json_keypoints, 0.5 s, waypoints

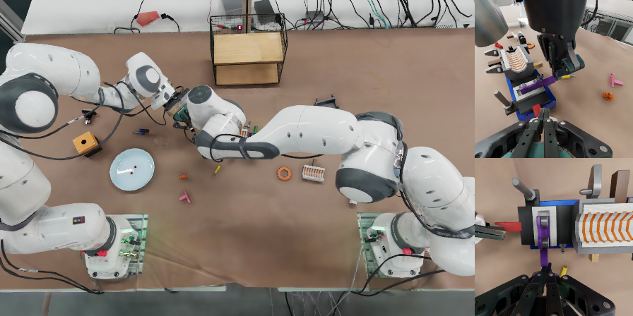R 324 158 81, -8 0 -100, -24 -97 1, 0. L 411 218 83, -47 -54 -70, -76 65 1, 0. Camera -57 34 1055, 33 2 -94, -1 -100 -2
{"right": {"points": [333.5, 157.2, 200.2, 326.4, 167.7, 80.4, 321.5, 147.9, 80.7]}, "left": {"points": [466.9, 283.0, 166.4, 403.0, 224.7, 82.6, 418.4, 211.6, 82.4]}}

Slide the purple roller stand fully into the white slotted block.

{"right": {"points": [344.1, 156.1, 200.3, 336.7, 166.5, 80.6, 331.9, 147.1, 80.9]}, "left": {"points": [473.4, 280.8, 154.1, 410.2, 222.6, 69.7, 425.7, 209.5, 69.6]}}
